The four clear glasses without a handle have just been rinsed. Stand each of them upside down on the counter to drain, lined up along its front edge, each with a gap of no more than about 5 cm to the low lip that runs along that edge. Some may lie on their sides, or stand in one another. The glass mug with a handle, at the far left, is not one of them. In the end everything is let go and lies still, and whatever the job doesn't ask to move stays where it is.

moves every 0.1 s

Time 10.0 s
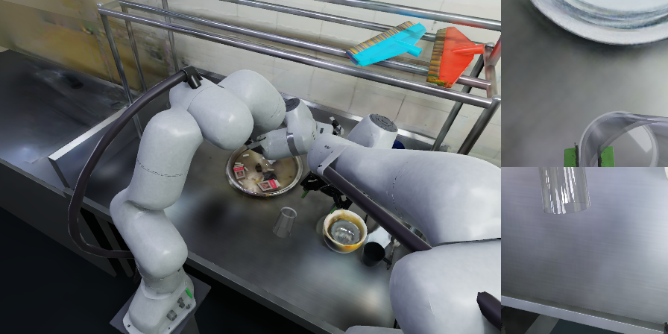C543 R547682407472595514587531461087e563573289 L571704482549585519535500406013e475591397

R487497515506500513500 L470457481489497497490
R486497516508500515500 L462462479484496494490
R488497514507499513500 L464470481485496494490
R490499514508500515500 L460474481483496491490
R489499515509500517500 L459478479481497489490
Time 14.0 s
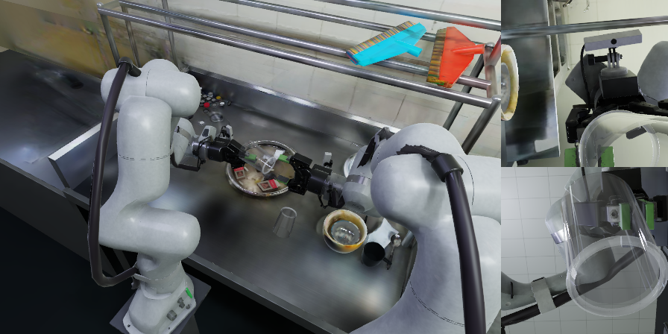C543 R518675443413500549500600499087e572584333 L503686464595497468496400495013e440592417

R499500502 L498490492492501500490
R499500502 L498492493494501500490
R499501502 L498493493495501500490
R499501502 L498493493495501500490
R499500502 L498493493495501500490
R499500502 L498493493495501500490
R499500502 L498494493495501500490
R499500502 L498494493495501500490
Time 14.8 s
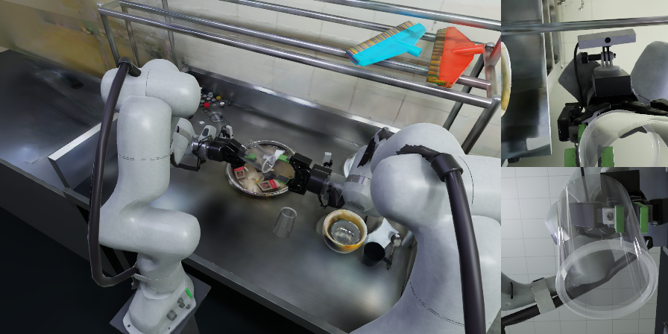C543 R518675443413500549500600499087e572584334 L503685463594496467495400499013e440592417

L498495494496500500490
L499496494497500500490
L499496494497500501490
L499496494497500501490
L499496494497500501490
L499496494
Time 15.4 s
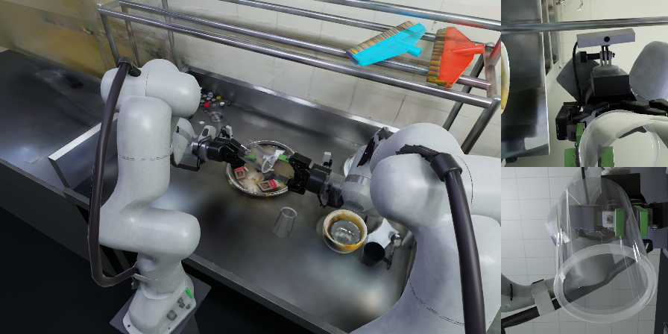C543 R517676443413500549500600500087e572584334 L503685463594495467495400500013e440592417

L499496494
L500495495
L500495496
L500495497
L501495498
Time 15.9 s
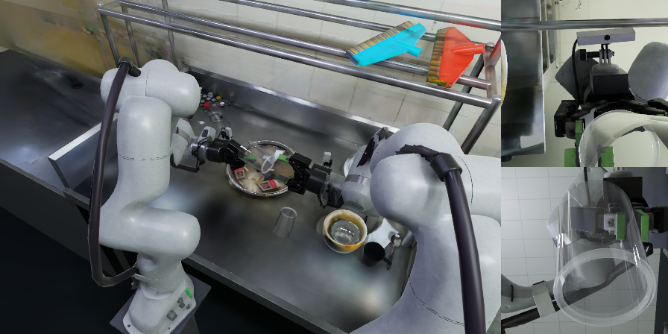C543 R517676443413500549500600500087e572584334 L502685462594495467495400502013e440592417

L501495498
L501495498
L501495498
L501495498
L501495498
L501496498
L501498498
hold
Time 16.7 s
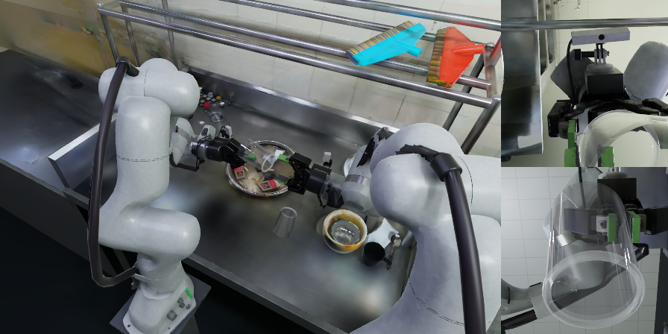C543 R517676443413500549500600500087e572584334 L502683462594495467495400502013e440591416

L500502499
L500503500
L500503500
L500503501
L500503501
R496502502 L500502500
R491503505 L500500500
R483504511
R477505516
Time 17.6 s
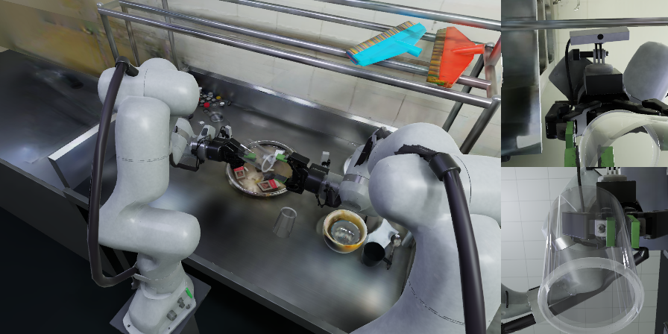C543 R515676445413500549500600500087e572585335 L502683461594495468495400502013e440590415

R474505520
R473504523
R478503522
R482502520
R490502514
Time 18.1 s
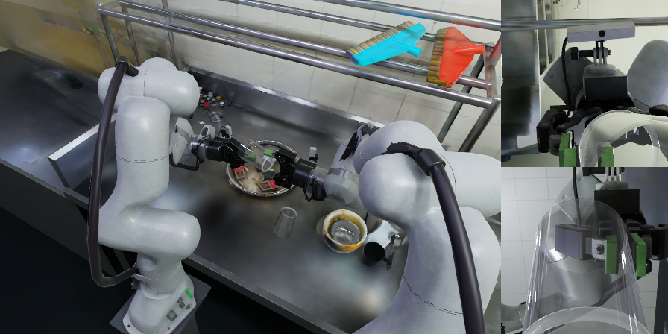C543 R507676451413500549500600500087e569587339 L502683461594495467495400502013e440590415

R496501509
R499501505499500500460
R501501503499500500460
R500500502499500500460
R500500501499500500460
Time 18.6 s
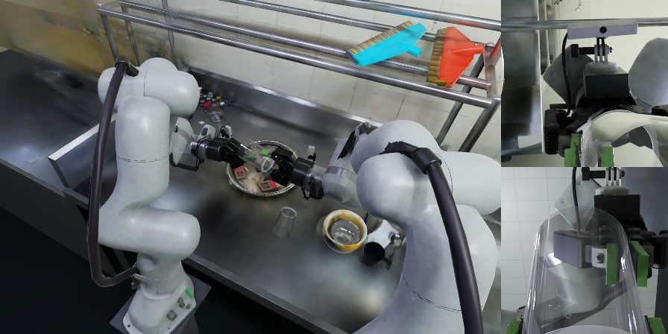C543 R505677453413500549500600500068e569588340 L502683462594495468496400502013e440590415

R500500501499500500460
R500500501499500500460
R500500501499500500460
hold
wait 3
L500501500500500499526
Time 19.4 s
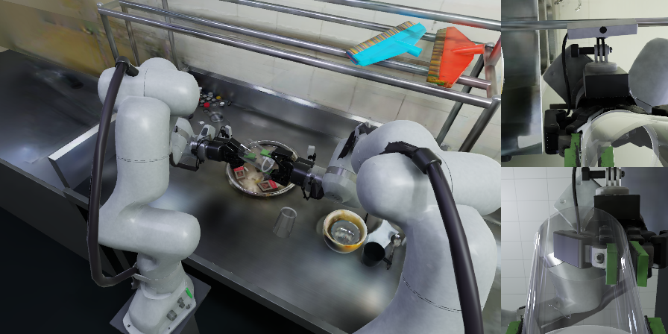C543 R505677453413500549500600500068e569588340 L502683462594495468496400502013e440590415

L500501500500500499526
L500501500500500499526
R499498500 L500501500500500499517
R499496500 L500501500500500499506
R499495500
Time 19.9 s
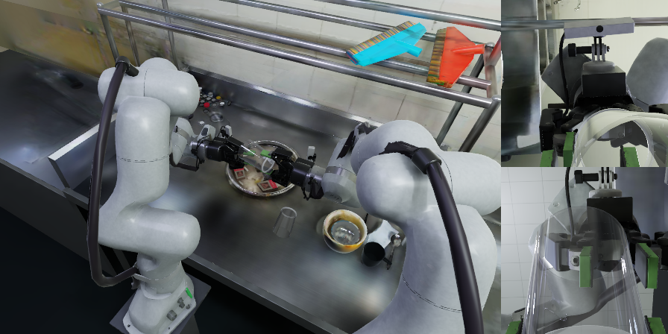C543 R506678453413502550502600499068e569588340 L502683461594495467495400502038e440590415

R499496499
R499497499
R500497499
R500497499
R500497499
R500497499
R505497493 L495502506
R511498487 L490502511
R519502478499497496490 L479502522
R526506469498495491490 L469502531
R526504468498495491490 L469502530
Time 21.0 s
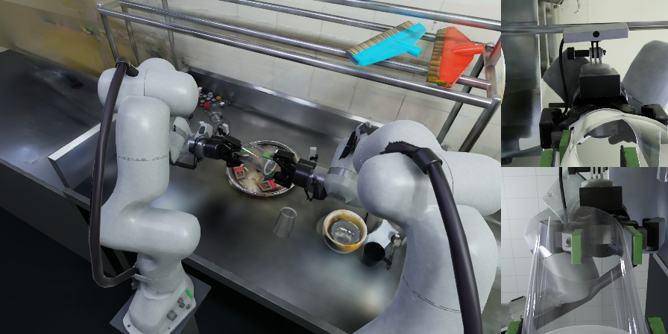C543 R508679451412505547505600499069e570588339 L499683466595495469495400501038e438592417

R529505464496495487490 L463504530503499503511
R530509459495495484490 L459506529507498505512
R528508460495494483490 L460507526508498507511
R530507457495493481490 L458511522513497509500
R532507454494492479490 L457516520517495511500
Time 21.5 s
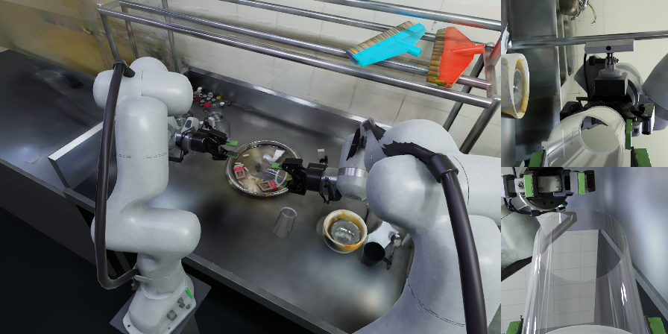C543 R517685442412525540524597494069e571584333 L485685475596502473500400493050e435594419

R526504461496495483490 L467516514515496509500
R528504460496495482490 L466515513517495510500
R530507456495493481490 L465514513519494512500
R525506462496494484490 L471510510516496511500
R527506460496494483490 L468507510517495511500
